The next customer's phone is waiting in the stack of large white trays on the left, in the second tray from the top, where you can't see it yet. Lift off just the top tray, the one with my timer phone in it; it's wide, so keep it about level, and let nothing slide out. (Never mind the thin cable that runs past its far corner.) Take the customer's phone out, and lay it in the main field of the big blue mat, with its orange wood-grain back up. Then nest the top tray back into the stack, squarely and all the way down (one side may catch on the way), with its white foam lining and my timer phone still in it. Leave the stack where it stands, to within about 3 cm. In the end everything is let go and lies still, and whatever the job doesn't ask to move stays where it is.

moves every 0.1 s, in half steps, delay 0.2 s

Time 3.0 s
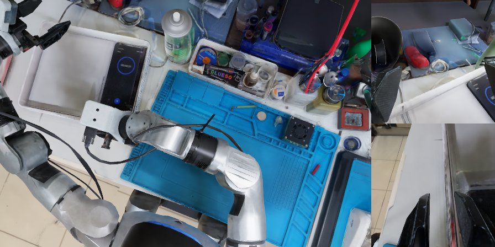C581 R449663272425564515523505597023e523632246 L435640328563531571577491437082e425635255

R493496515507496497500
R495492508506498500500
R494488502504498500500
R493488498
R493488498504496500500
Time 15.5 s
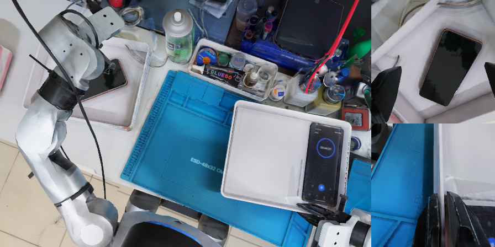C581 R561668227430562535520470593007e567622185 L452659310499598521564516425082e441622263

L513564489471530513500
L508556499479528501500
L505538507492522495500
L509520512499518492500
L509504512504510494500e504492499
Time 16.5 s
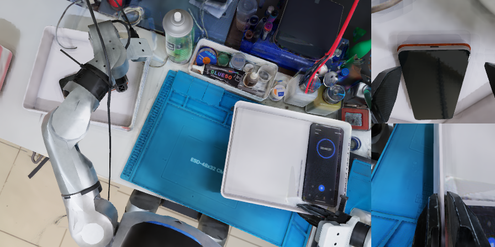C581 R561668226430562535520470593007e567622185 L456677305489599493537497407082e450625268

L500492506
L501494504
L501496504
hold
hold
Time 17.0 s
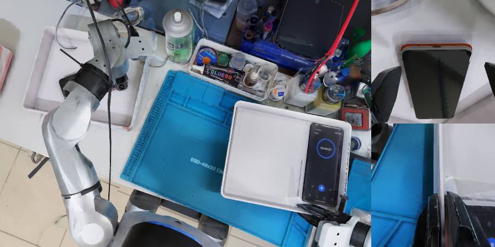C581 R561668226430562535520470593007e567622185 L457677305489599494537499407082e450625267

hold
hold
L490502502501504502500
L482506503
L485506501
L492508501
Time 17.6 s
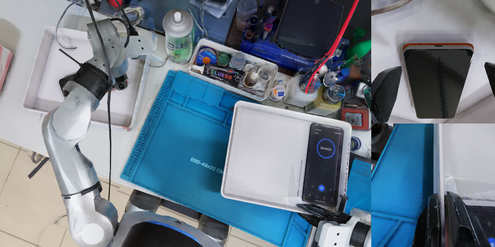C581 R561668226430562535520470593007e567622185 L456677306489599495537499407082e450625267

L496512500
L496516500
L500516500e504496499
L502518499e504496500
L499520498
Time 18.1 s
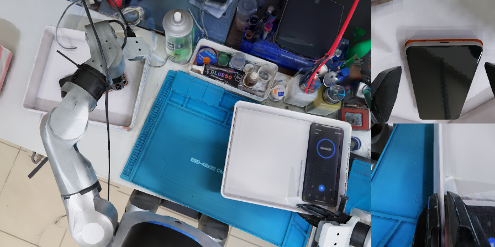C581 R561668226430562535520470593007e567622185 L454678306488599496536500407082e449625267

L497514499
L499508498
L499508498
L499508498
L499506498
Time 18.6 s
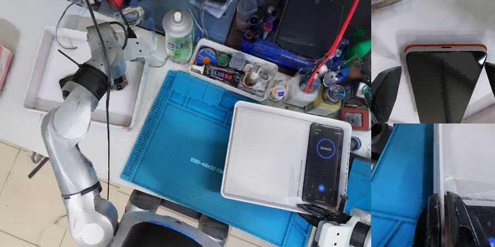C581 R561668226430562535520470593007e567622185 L454680307488599496536501407082e450625267

L499506496
L499506496
L499506496
L499506496
L499502498
L501500497
L501500497497502499460
L501500497499502498460
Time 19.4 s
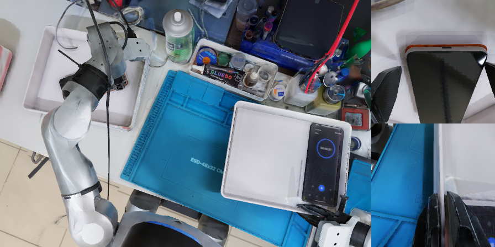C581 R561668226430562535520470593007e567622185 L454680307488599496536501407082e450625268

L499500498500500500460
L501500497498500501460
L501500497498500501460
L499492498502500493490
L501484497504500488490
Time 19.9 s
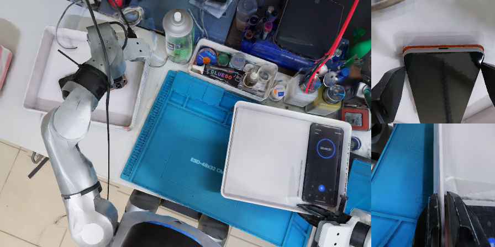C581 R561668226430562535520470593007e567622185 L454680307488599496535501406074e449625267

L505470496507500478490
L510458498511502472490
L512444498516502462490
L516434496521504454490
L520424490523506442490
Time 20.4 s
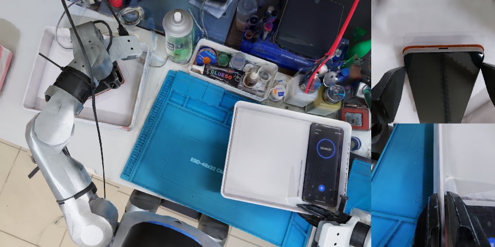C581 R561668226430562535520470593007e567622185 L453675306501600500537499407074e443622264

L525418486525508435490
L531414486528510432490
L533414486530512431490
L539408479530514431490
L542402474530516431490
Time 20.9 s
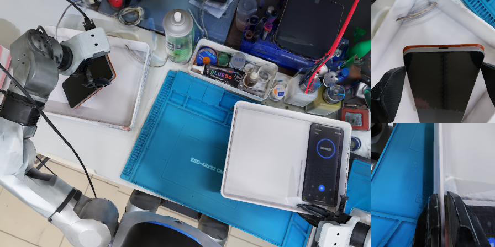C581 R561668226430562535520470593007e567622185 L454660304544588517538499408074e427621252

L554392461527524435490
L561388452524530438490
L576400433518540446490
L584418422514546452490
L592450408507550457490
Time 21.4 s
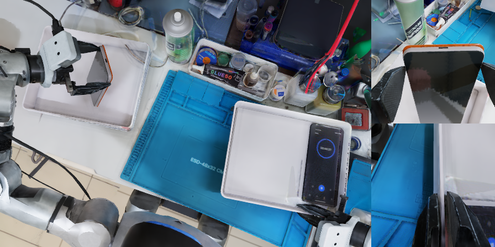C581 R561668226430562535520470593007e567622185 L462641297581554524528500404074e419625243

L596470402506552459490
L593496399503548463490
L589508396501546463490
L582518395498542467490
L578520394496538467490
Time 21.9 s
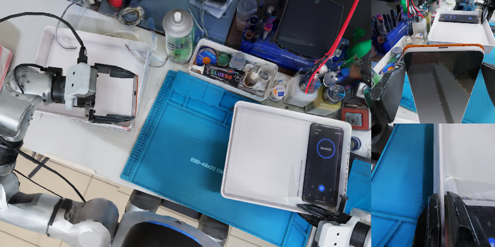C581 R561668226430562535520470593007e567622185 L480635278596527495495500400074e417628239

L572526394495534470490
L566528396495530470490
L563530400496526472490
L558532404497524474490
L549528414495520476490
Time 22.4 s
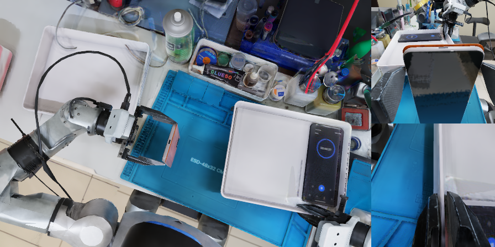C581 R561668226430562535520470593007e567622185 L496643257595507470470498405074e418629241

L542524423495516476490
L532516441496510478490e529538549
L525510452499508479490e523544538
L519498471502504482490
L516490479507504485490
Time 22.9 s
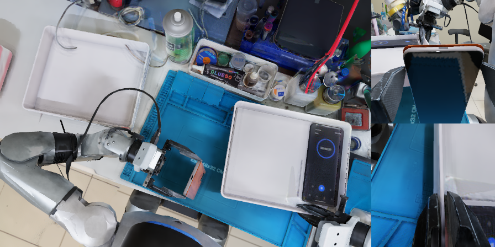C581 R561668226430562535520470593007e567622185 L506653241591494459459495409074e425632254

L507492491503502490490
L501488491502502493490
L500486494500502494490
L499486492500502494490
L499486492498502494490
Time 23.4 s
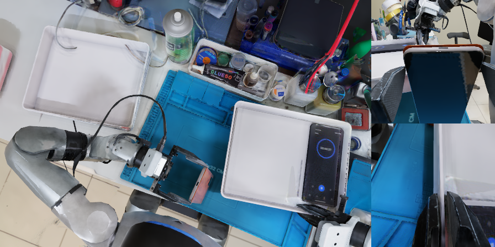C581 R561668226430562535520470593007e567622185 L508655238590491458458500409074e428637258

L499486492498502494490
L499488492
L499492496
hold
hold
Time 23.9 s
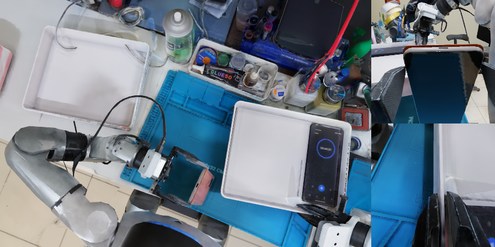C581 R561668226430562535520470593007e567622185 L508653238590489458457500410074e428637258

hold
hold
L500506500500500500504
L500512500
L498516501
L495518504
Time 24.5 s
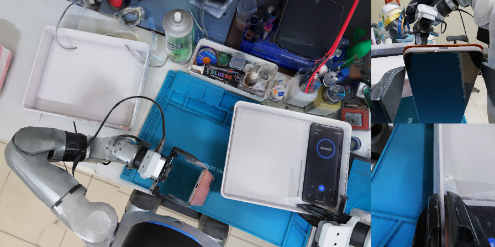C581 R561668226430562535520470593007e567622185 L508653237590488458457500410074e428637257

L490514508
L482512509
L475512514
L470512516500502500500
L468516523503504509500
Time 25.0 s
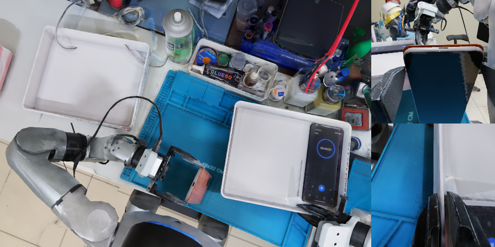C581 R561668226430562535520470593007e567622185 L506656238590488458457501410074e427638257

L465520526508504521500
L463528533512506532500
L460536536513508540500
L461546544517514547500
L462552553522518554500
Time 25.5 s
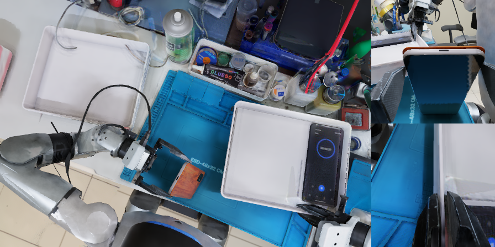C581 R561668226430562535520470593007e567622185 L498657242587498451451505413074e424633253

L467556561530524557500
L470560569532528558500
L480560573540532556500
L488560577546534553500e556500554
L503558571550536548500e567502554
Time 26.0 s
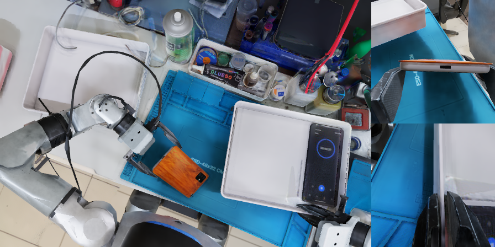C581 R561668226430562535520470593007e567622185 L491666252569539439432504426074e427629254

L517550568553538540504
L527546560553536534500
L528546553552534530504
L525542544547524523504
L525538538540518517500
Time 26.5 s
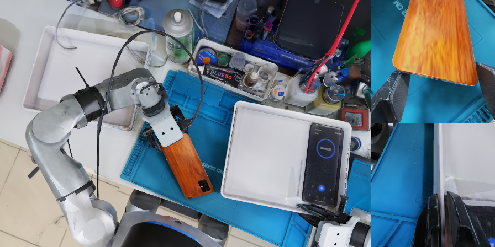C581 R561668226430562535520470593007e567622185 L494679263530577444411501454063e442629266

L517532530532510512504
L500500500500500500500
L500500500500500500504
L506498500
L511500507504500500504
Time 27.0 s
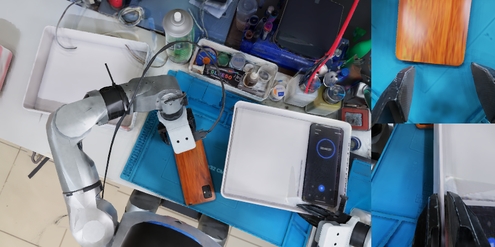C581 R561668226430562535520470593007e567622185 L496686266515589456405500467053e450628268

L505496513504496500500
L505496513504494500504
L503496514504494500500
L503496514504494500504
L504496511
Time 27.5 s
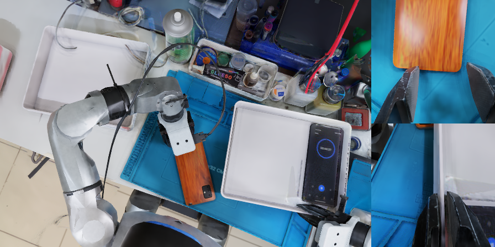C581 R561668226430562535520470593007e567622185 L497686265513588455405499470044e451629269

L503498507502498499504
L501498504
L503498501499500498504
L502500499
L502500499500500500504
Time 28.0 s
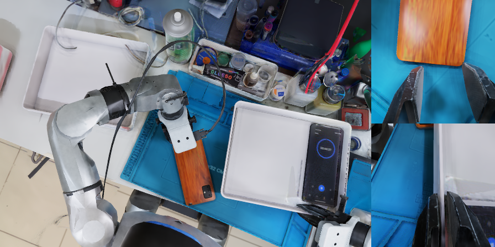C581 R561668226430562535520470593007e567622185 L497686266514589457405500468035e451628269

hold
L499500498500500500504
hold
L499500498500500500504
hold
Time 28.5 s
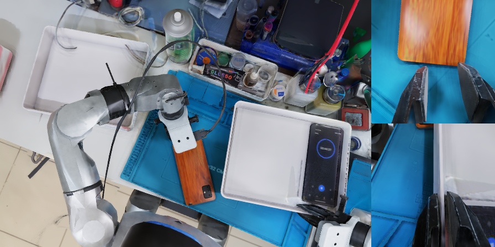C581 R561668226430562535520470593007e567622185 L497686266514589457405500468026e451628269

L498500501500500500504
hold
L500500500500500500504
hold
L500500500500500500504
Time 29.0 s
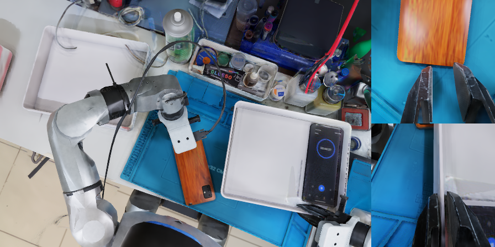C581 R561668226430562535520470593007e567622185 L497686266514589457405500468017e451628269

hold
L500500500500500500504
hold
L500500500500500500504
hold
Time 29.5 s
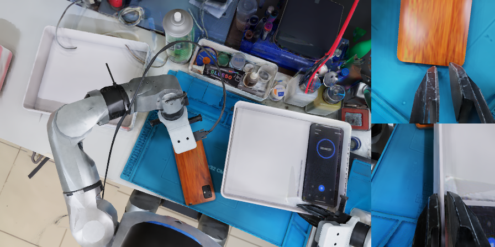C581 R561668226430562535520470593007e567622185 L497686266514589457405500468008e451628269

L500500500500500500504
hold
L500500500500500500504
hold
hold
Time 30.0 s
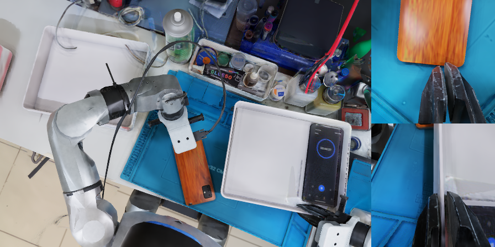C581 R561668226430562535520470593007e567622185 L497686266514589457405500468000e451628268

L502494495500502500521
L505490492502504499521
L512486474502506499533
L520484461502508499522
L525490448501510502531
L528496443501510502522
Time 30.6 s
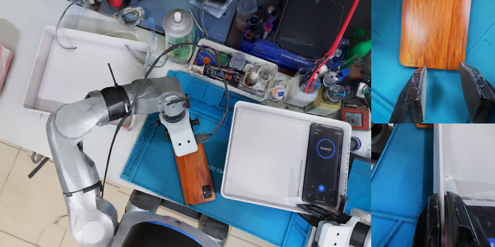C581 R561668226430562535520470593007e567622185 L498684264513590458404501471035e451627268

L522504451500508500532
L519506459500506500522
L512506470500504500511
L511506479
L507504489
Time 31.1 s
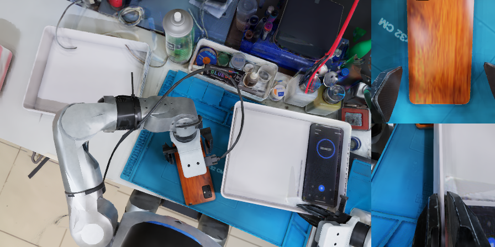C581 R561668226430562535520470593007e567622185 L503684254510590458402501478081e455624268

L504502492
hold
hold
hold
hold
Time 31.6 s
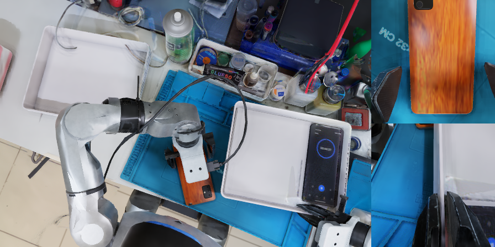C581 R561668226430562535520470593007e567622185 L504684252510591459402501479081e457624268

L502504499
L501512497
L500516500
L499520503
L497516503
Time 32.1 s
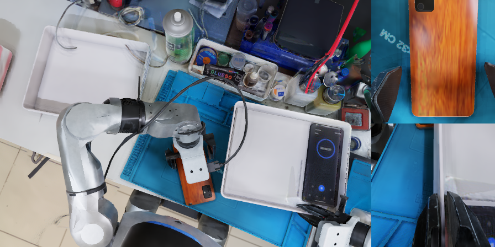C581 R561668226430562535520470593007e567622185 L504685251510590458402501478081e457624268

L497516503
L497516503
L499514503
L499508503
L499506503
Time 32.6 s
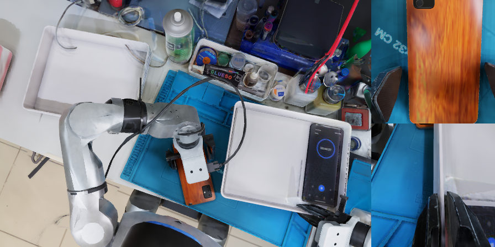C581 R561668226430562535520470593007e567622185 L504688251510590458402501478081e457626269

L497506503
L497506503
L497504503
L498502501
L498502501
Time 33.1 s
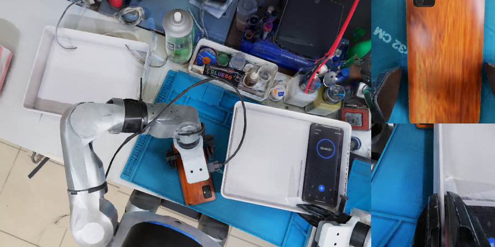C581 R561668226430562535520470593007e567622185 L504688251510590458402501478081e458626269

hold
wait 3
L498502501
L497506499
L497506499
L500504500
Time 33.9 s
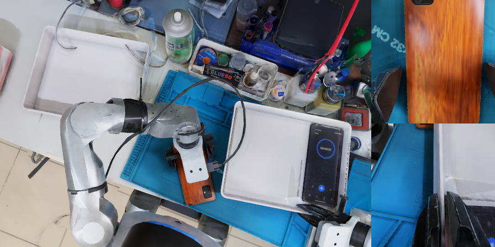C581 R561668226430562535520470593007e567622185 L504689252510590458402500478082e457626269

L499502498500500500460
L499502498500500500460
L500504500500500500460
L500502500500500500460
L500502500500500500460
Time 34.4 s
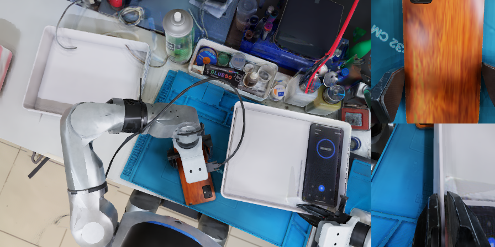C581 R561668226430562535520470593007e567622185 L504689252510590458402501478074e457626269

L500496500
L498490501
L498476505500498500490
L496462512500496500490
L495468526500490500490
L495480538497486499490
L496504536499488498490
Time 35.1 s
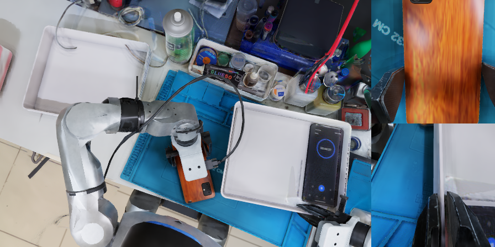C581 R561668226430562535520470593007e567622185 L503686254510591459403500476074e456625269

L498520524499492498490
L498520511
L501514508
L503506503e497514503
L503506501e499512503
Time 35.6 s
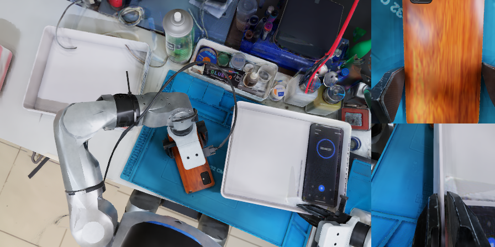C581 R561668226430562535520470593007e567622185 L502689259513591460405500469074e454627269

L504504500
L504502500
L503502501
L503502501
L503502501
L504502500
L504502500
L503502501
L503502501500498500514
L503502501500498500510
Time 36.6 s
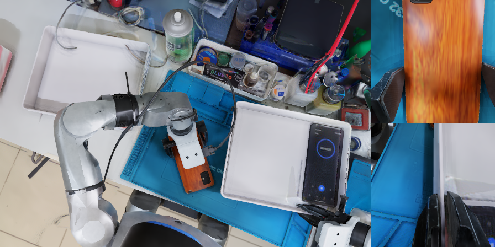C581 R561668226430562535520470593007e567622185 L501689259513590459405500470074e454629269

L504502500500500500508
L507504502
L508504504
L508504504
L506486504502496495500
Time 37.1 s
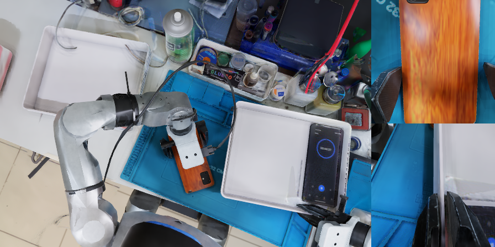C581 R561668226430562535520470593007e567622185 L501689259512590459404499471080e453628269

L505470507502494495500
L491446516506488487500
L486426525507480478500
L473418542511466466500
L465416549511460460500
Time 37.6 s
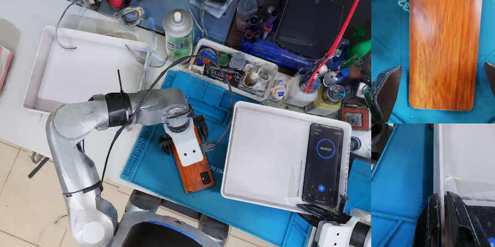C581 R561668226430562535520470593007e567622185 L500684262519591464407506465081e449626267

R491500503500496500494 L458416558509454454500
R479500508500492500494 L456416559506454453500
R455498517500488500494 L450416561502450452500
R436498522499488498494 L447414564498448454500
R409496530499486498494 L442414567491446454500
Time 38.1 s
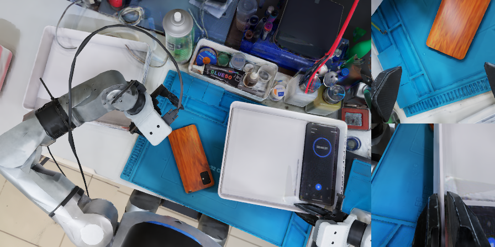C581 R558668227429562534518470594007e567622185 L490667276555582484432534435081e428624255

R391494534500482500494 L437412566488446455500
R379486536500478500494 L430410564482446458500
R379478536500478500494 L427408563480448458500
R390476532499480498494 L422406561479448461500
R398476529499484498494 L418404560480448463500
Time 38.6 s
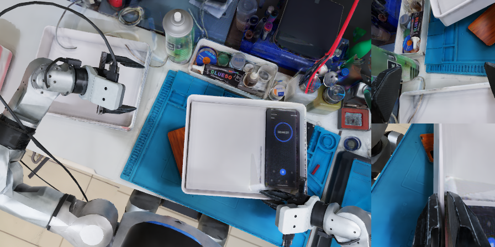C581 R538665234426562525507470595007e566618185 L475649291579560510478543412081e420626244

R412478526499488498494 L419408558483450466500
R419480524499492498494 L422412555487452471500
R420484526499494498494 L436426545496460478500
R418488526499496496494e518566594 L444440540501466485500
R409496530e502556621 L460462530504474492500
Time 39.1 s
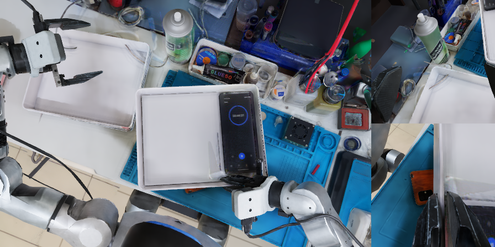C581 R517659241423562517496469595007e570627192 L458630304583543536523532408081e420625244

R404502536496502495494 L474470522505482496500
R399506544498504494494 L487484511504490499500
R397514545496506495494 L496492506
R396512554497512497494 L503498501
R396508560499514496494 L504498499
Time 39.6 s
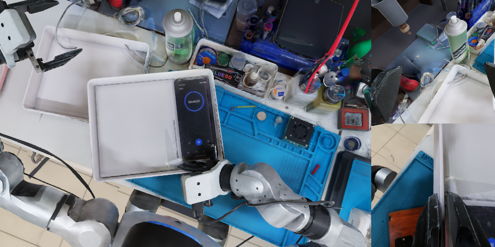C581 R493657248423562514491469595007e566636219 L450623310577538551540533415081e421624245

R395506567501518497494 L504498499
R392502572503520497494e380502574 L506498498
R393502578506522498494e378504556 L504498500
R395500586508526499494 L504498499
R411496588511528500494
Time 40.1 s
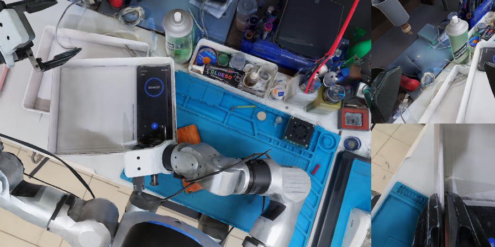C581 R468660258425564516498474596007e544636241 L450622310577537552541533415082e421624245

R422498582510526498494
R437494566507520502494
R447492552505516502494
R463494537501512504494
R469496524500508504494
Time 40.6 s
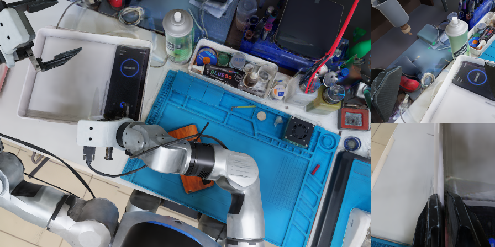C581 R450662273430565529514473595007e523635246 L450622310577537551541533415082e421624245

R479494512
R488492502
R490490497
R492490495504496500494
R492492495504496500494
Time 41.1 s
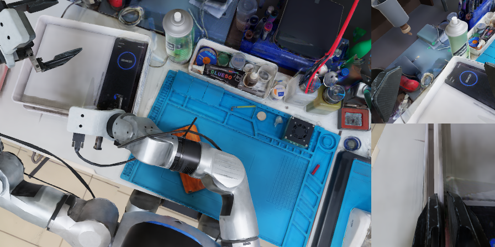C581 R446662277431565532521476595007e517635246 L450622310577537551541533415082e421624245

R492492495504496500494
R492492496504496500494
R495492498
R496494500
R499494503
R499496503
